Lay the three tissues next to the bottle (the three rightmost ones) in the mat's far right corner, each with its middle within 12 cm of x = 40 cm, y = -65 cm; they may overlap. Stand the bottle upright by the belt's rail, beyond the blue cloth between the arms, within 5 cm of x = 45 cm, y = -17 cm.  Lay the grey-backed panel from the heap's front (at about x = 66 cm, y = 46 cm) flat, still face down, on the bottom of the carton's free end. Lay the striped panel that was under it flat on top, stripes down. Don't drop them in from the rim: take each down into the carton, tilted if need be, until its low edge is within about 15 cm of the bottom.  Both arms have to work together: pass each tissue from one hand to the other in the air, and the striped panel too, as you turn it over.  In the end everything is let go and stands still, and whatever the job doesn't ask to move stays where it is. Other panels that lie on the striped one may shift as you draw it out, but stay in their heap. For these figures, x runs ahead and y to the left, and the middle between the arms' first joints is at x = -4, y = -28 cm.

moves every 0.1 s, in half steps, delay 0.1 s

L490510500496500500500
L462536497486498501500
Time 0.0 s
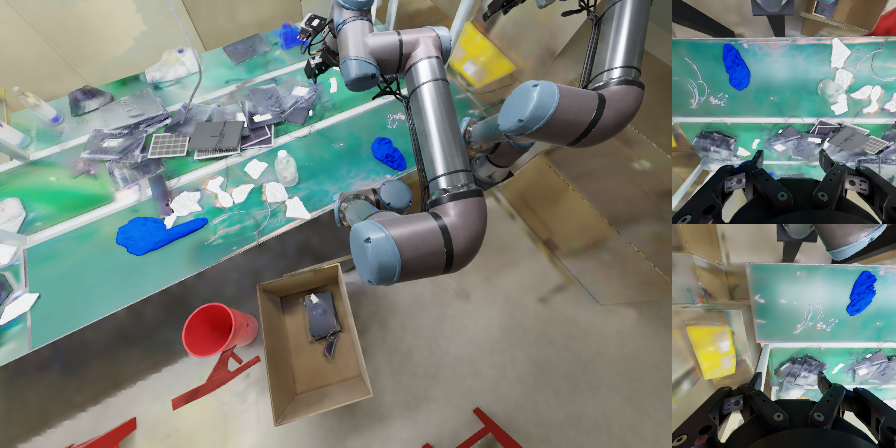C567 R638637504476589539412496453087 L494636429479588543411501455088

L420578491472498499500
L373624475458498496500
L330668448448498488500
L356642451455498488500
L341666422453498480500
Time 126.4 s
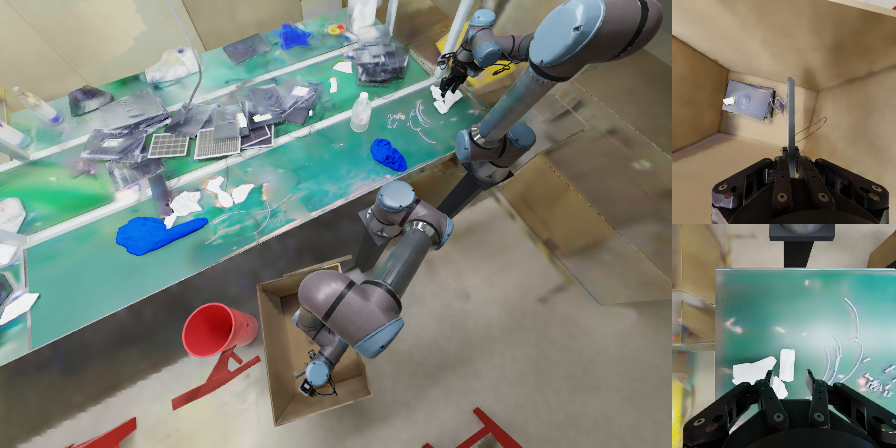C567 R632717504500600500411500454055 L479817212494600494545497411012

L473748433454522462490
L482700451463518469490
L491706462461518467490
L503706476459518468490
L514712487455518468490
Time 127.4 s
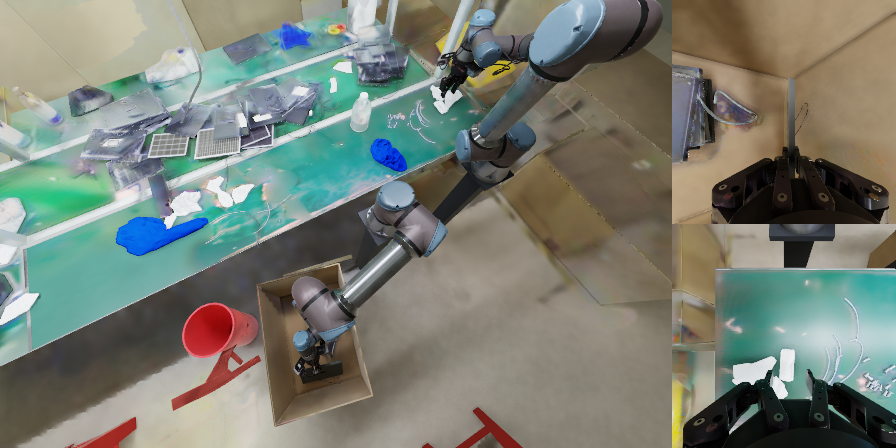C567 R632717504500600500411500454055 L479880202521584450518446418012

L527558515484504489490
L516534511492502494490
L510518508
L506510504
L504506502
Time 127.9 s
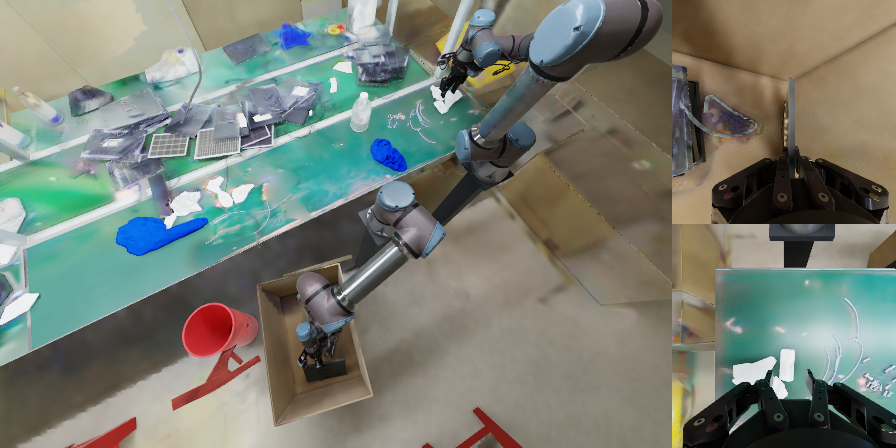C567 R632717504500600500411500454055 L482887204523579444514440421012

L502504502
hold
hold
hold
L500510500
L500520500
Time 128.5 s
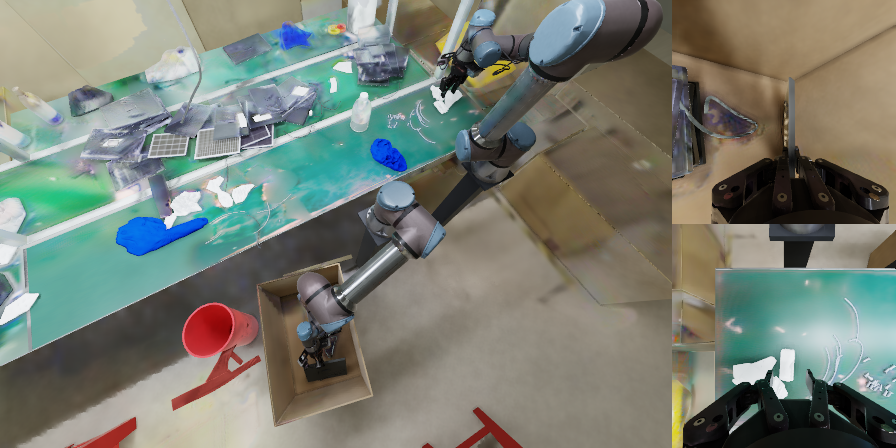C567 R632717504500600500411500454055 L482887205523579444514440421012

L500518500500500500519
L500514500500500500519
L500500500500500500518
L500500500500500500519
L498498498500500500514
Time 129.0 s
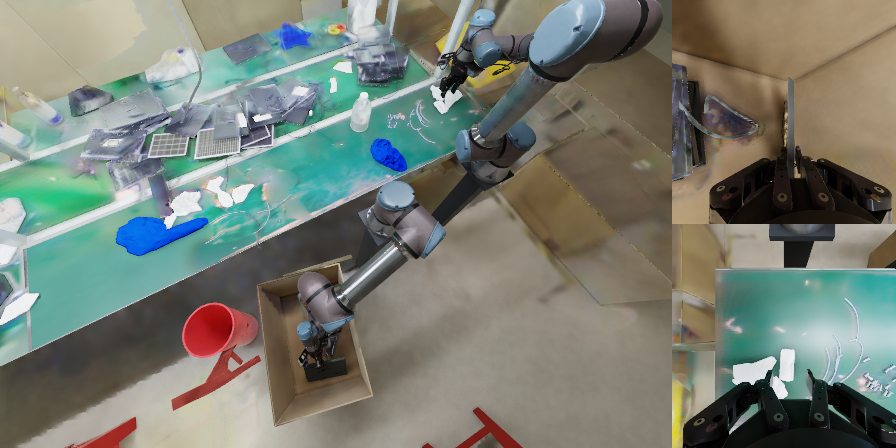C567 R632717504500600500411500454055 L482888205524579444513440421024

L496498496
hold
hold
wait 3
L498490506
L495480514
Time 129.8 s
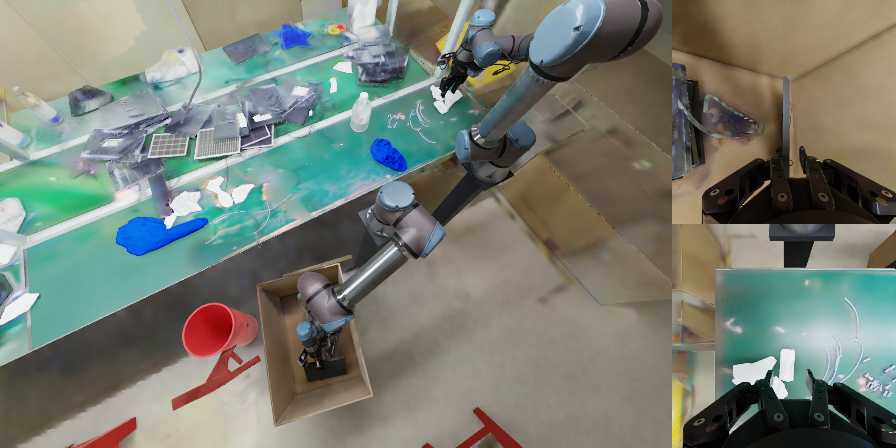C567 R632717504500600500411500454055 L482888204524579444513440421030

L493474518
L493466514
L494460510
L496454506
L496452502
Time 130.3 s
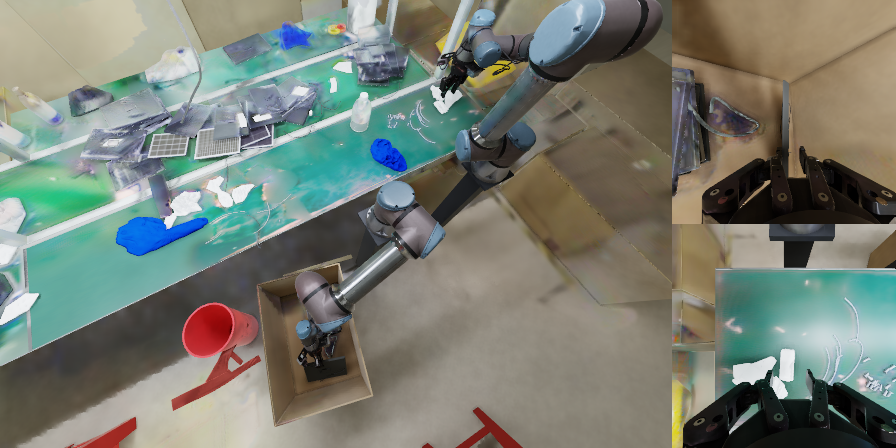C567 R632717504500600500411500454055 L481884206524579444513440421030

L498450502
L498450500
L498454500
L498464500
L500476500
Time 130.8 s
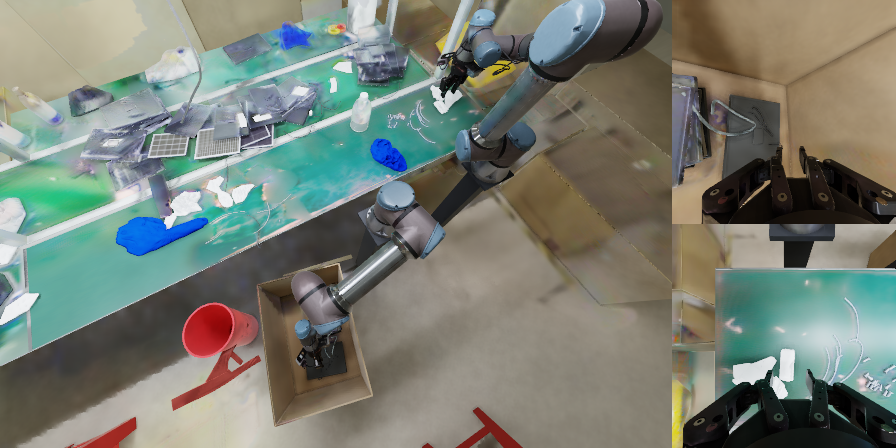C567 R632717504500600500411500454055 L481877207524579444513440421030

L500486500
L500492500
hold
hold
hold
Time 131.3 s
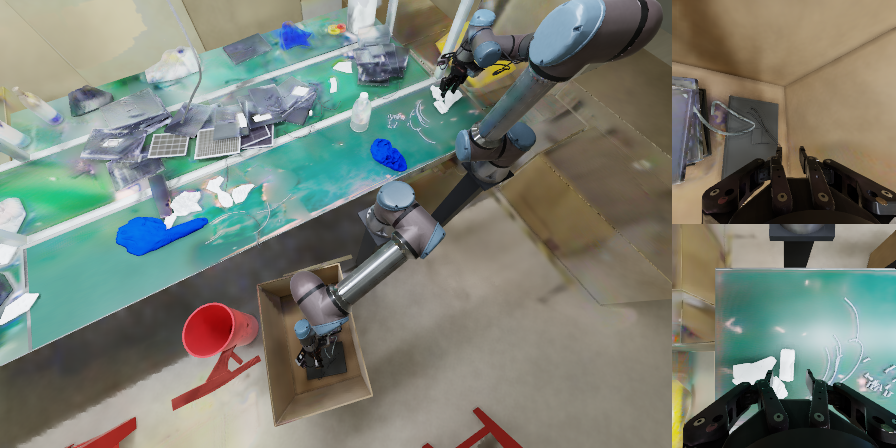C567 R632717504500600500411500454055 L481875207524579444513440421030

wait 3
L492494502502502500500
L474470507510506502500
L451434518520514501500
L425390533532524503500
L408344556544532504500
L403304582552540508500
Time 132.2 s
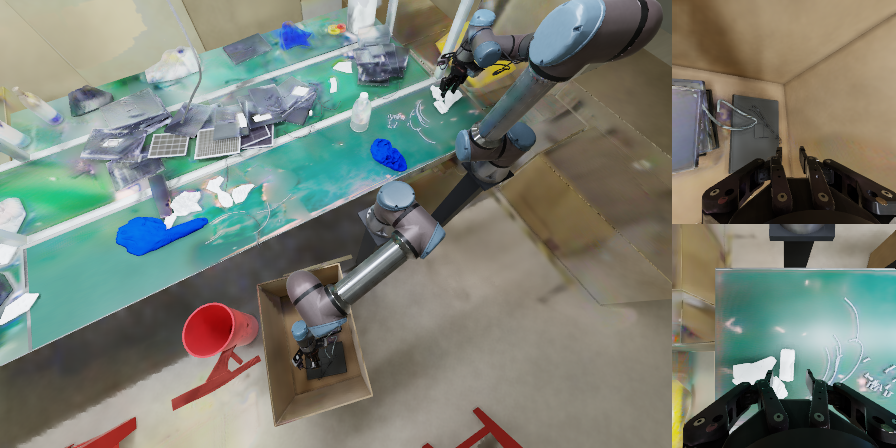C567 R632717504500600500411500454055 L476868208520583448510446417030

L410274608558544510500
L438318592546536508500
L452308610546536510500
L469308623544536510500
L481306633545536512500
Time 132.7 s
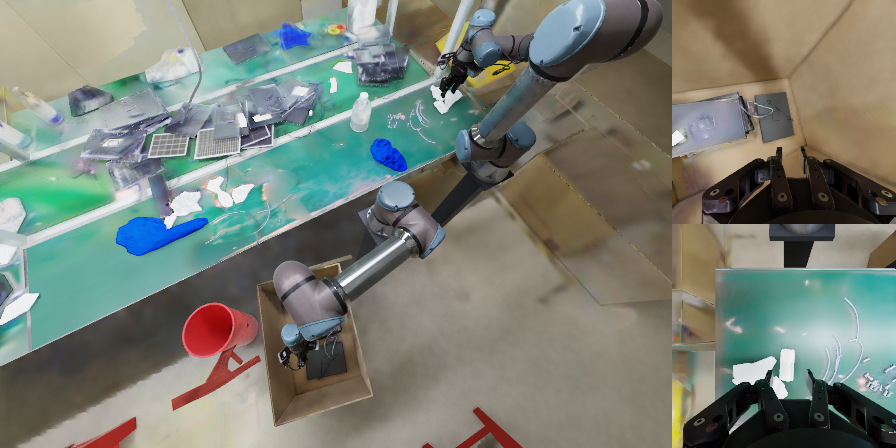C567 R632717504500600500411500454055 L463836223507595471492471405030

L491320630541534512500
L500358608532526511500
L503404576520518507500
L504444546512510504500
L503472526506506502500
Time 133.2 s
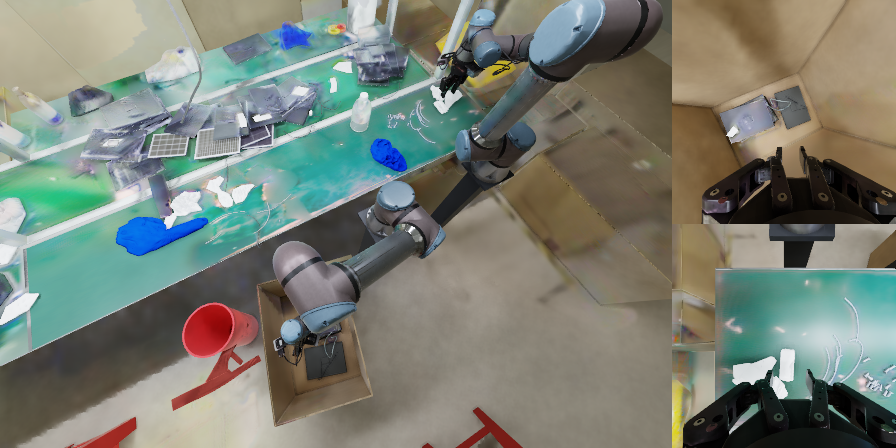C567 R632717504500600500411500454055 L462814238499599487480487403030

L500488512
L500494506
L500498504
hold
hold
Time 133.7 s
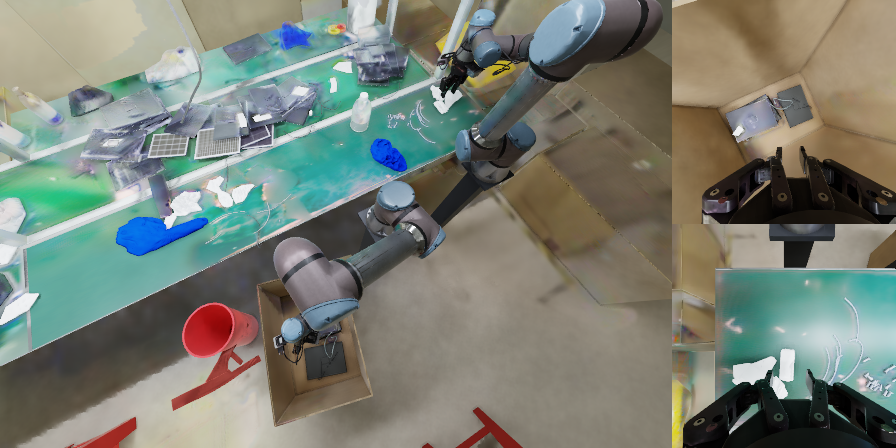C567 R632717504500600500411500454055 L462812240498599488478488403030

L488490508502504502500
L453458530506518508500
L405408568513540514500
L354348616521564523500
L372364605517558521500
L348318650521576529500
L388360618517558523500
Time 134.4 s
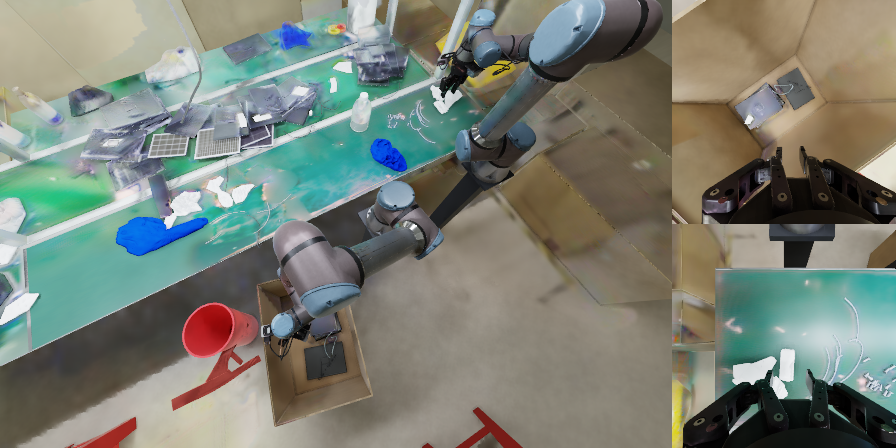C567 R632717504500600500411500454055 L448798251489599497459492409030

L370312667521576531500
L405354632517560523500
L393302686519580533500
L422346647515562525500
L420298699519580535500
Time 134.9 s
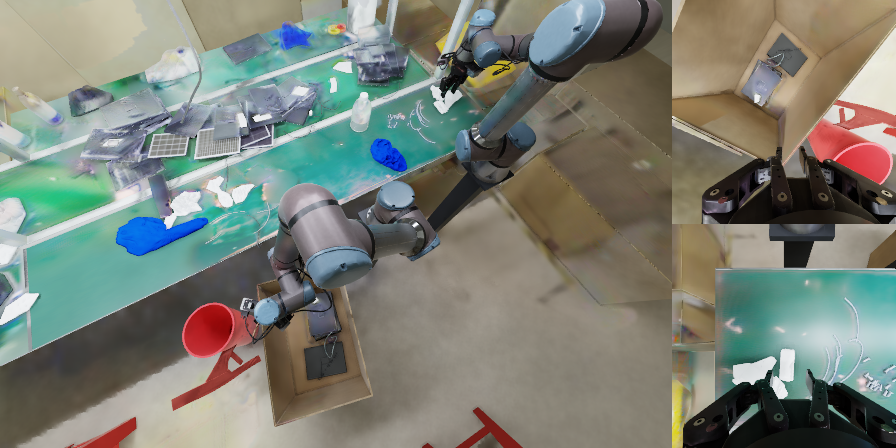C567 R632717504500600500411500454055 L428770276476596515428492431030

L444344656515562529500
L450306700517576537500
L468352653513558530500
L477324685515570535500
L492314696518572539500
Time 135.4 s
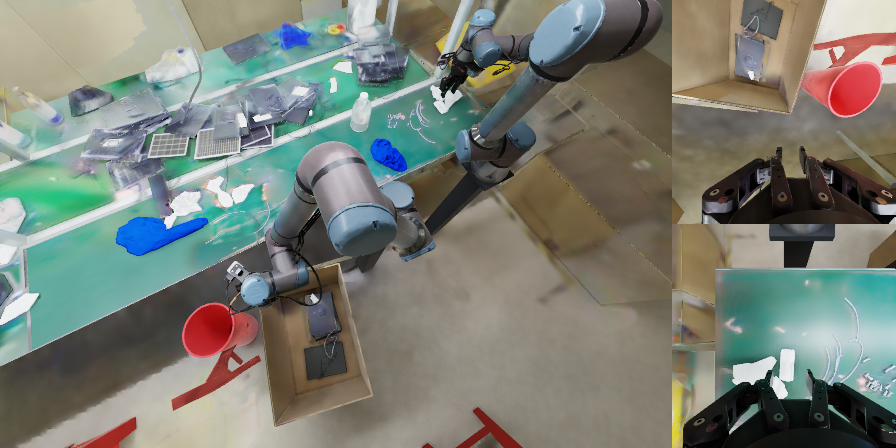C567 R632717504500600500411500454055 L420744302468589533410483459030

L498350658513558532500
L508358650513554532500
L510392614511542524500
L509424580507530518500
L508454548504518510500
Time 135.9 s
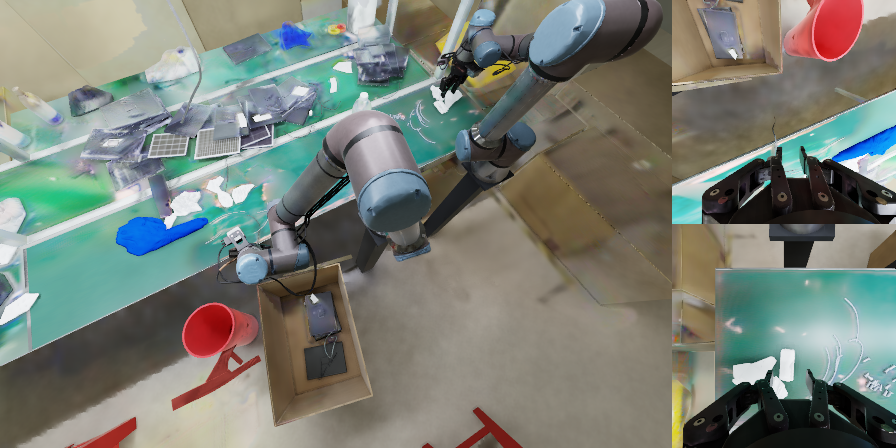C567 R632717504500600500411500454055 L420724323466581547406471483030

L505476526502510506500
L502488512
L500496504
hold
hold
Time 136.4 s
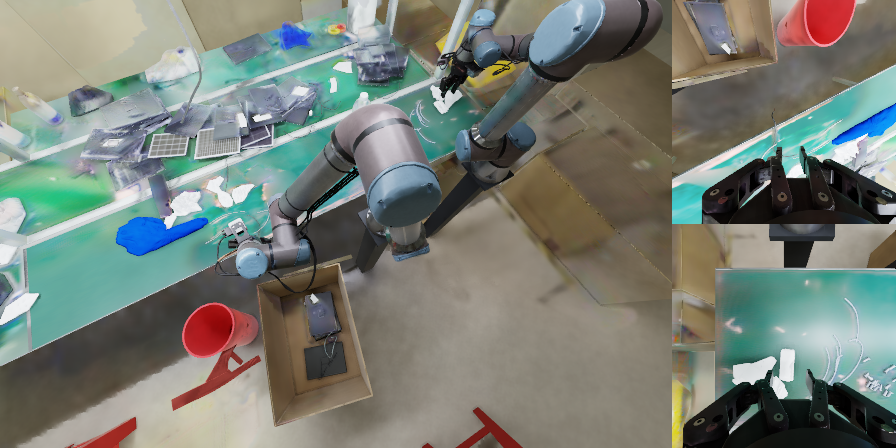C567 R632717504500600500411500454055 L421719328466580551406468489030

hold
L484500509500504504500
L447496538500518512500
L393490584501540526500
L337486644502564544500
L292488710502588560500
L329490683502574552500
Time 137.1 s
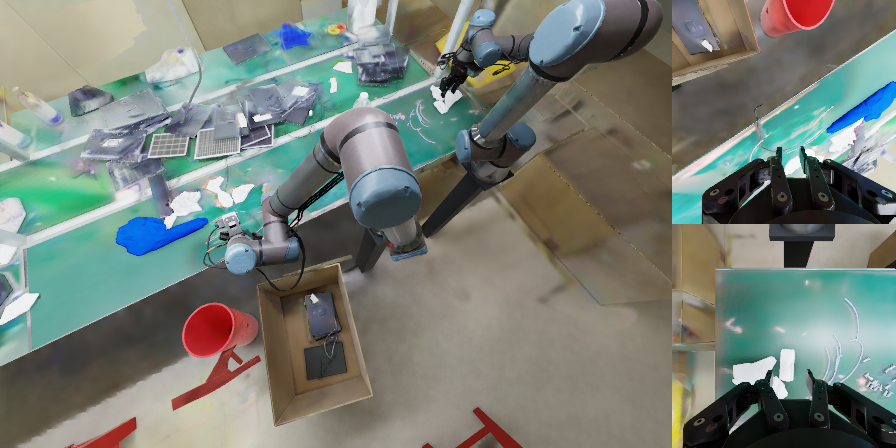C567 R632717504500600500411500454055 L410718337467576556409459502030

L319496731504584562500
L373500677504562546500
L365506727506576556500
L370514773509586566500
L399514728508570554500
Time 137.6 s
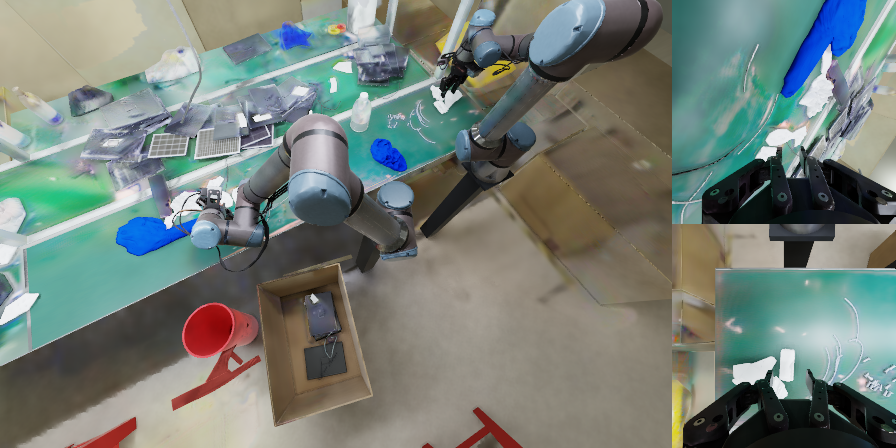C567 R632717504500600500411500454055 L383718371473565571436433536030

L410520758510576562500
L432526761512574560500
L454522704510558548500
L469522693510554544500
L484520649509540534500
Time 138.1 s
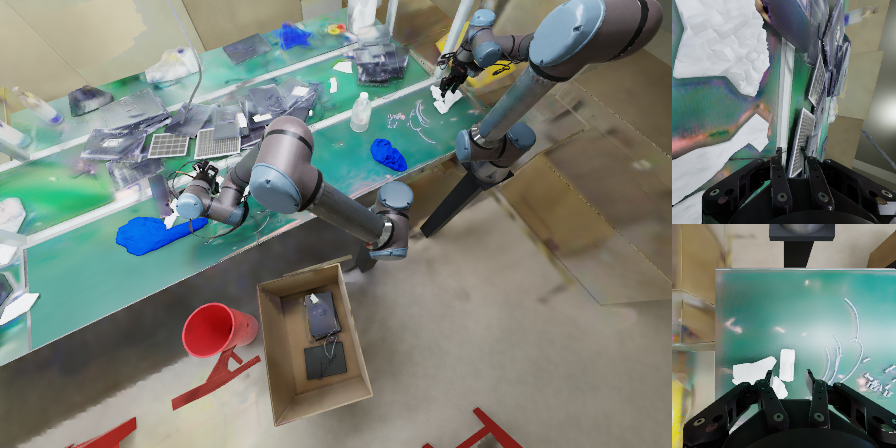C567 R632717504500600500411500454055 L372720405483555582471418549030

L490514602507528524500
L494510564505518514500
L497506534502510508500
L499504516
L500504508
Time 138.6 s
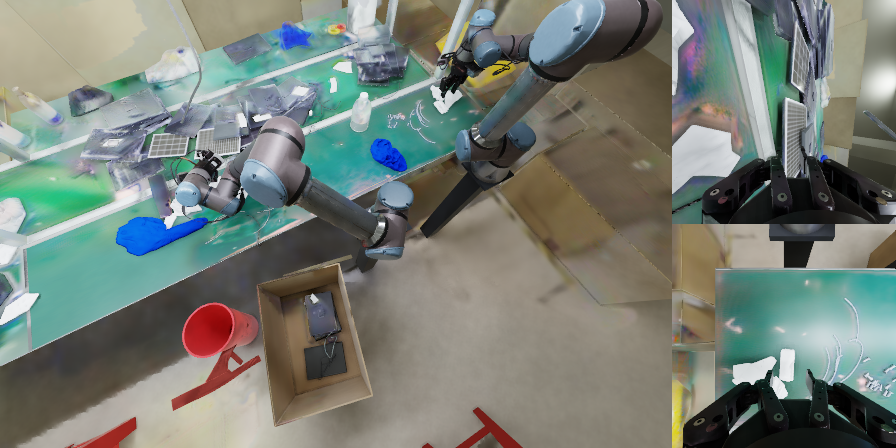C567 R632717504500600500411500454055 L370722420489550586489414549030

L500504504
hold
hold
hold
hold
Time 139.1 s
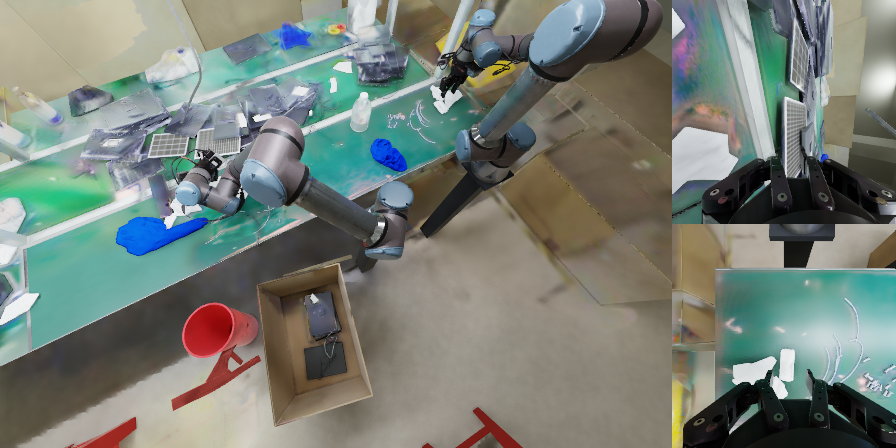C567 R632717504500600500411500454055 L370722420489550586490413549030

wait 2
L498508506
L499518514
L497526522
L495532528
L495534530
L495536532
L495532534
